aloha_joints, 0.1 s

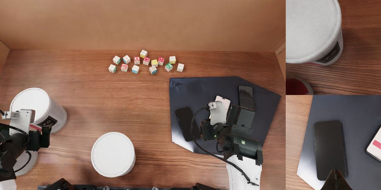R joints -15 62 50 -48 -16 -19, 269 -276 176, 53 14 -84, 16 -99 -6, 0. L joints 31 49 55 -57 14 30, 217 340 241, 64 11 -76, 1 -99 -14, 96. Camera 75 -44 856, 41 2 -91, 3 -100 -1
[0.546, 0.862, 0.954, -0.998, 0.249, 0.523, 1.00, -0.268, 1.085, 0.869, -0.838, -0.285, -0.338, 0.00]

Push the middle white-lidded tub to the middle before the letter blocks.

[0.522, 0.964, 0.989, -0.944, 0.102, 0.176, 1.00, -0.344, 1.241, 0.908, -0.720, -0.146, -0.167, 0.00]
